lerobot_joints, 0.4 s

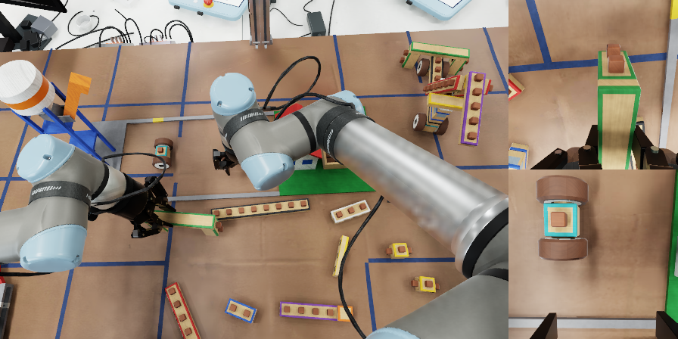R joints 117 -59 90 -122 -90 23, 528 39 72, -1 0 -100, 6 -100 0, 83. L joints -81 -87 -130 -58 71 286, 398 214 112, -4 -34 -94, 100 -10 0, 31. Camera 192 -19 828, 41 5 -91, 0 -100 -5
{"right_j1.pos": 116.7, "right_j2.pos": -58.8, "right_j3.pos": 90.0, "right_j4.pos": -122.4, "right_j5.pos": -89.9, "right_j6.pos": 23.2, "right_grip.pos": 94, "left_j1.pos": -80.6, "left_j2.pos": -86.9, "left_j3.pos": -129.9, "left_j4.pos": -58.5, "left_j5.pos": 71.0, "left_j6.pos": 285.6, "left_grip.pos": 36}

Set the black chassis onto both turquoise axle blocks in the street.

{"right_j1.pos": 116.5, "right_j2.pos": -63.1, "right_j3.pos": 97.1, "right_j4.pos": -125.7, "right_j5.pos": -90.1, "right_j6.pos": 22.6, "right_grip.pos": 95, "left_j1.pos": -78.3, "left_j2.pos": -84.5, "left_j3.pos": -131.9, "left_j4.pos": -57.2, "left_j5.pos": 70.6, "left_j6.pos": 281.1, "left_grip.pos": 0}
